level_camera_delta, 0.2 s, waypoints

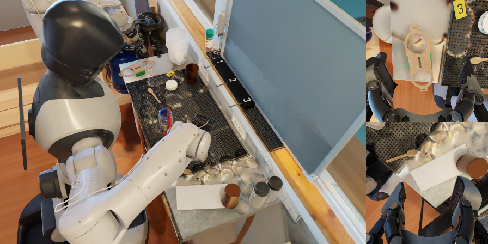R 55 858 518, 16 93 34, 91 0 -41, 71. L -200 923 1207, 37 91 19, 45 1 -90, 100. Camera 1082, 0 78 62, 100 0 0

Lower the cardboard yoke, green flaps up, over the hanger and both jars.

R500500500500500500501 L494525507500497501501
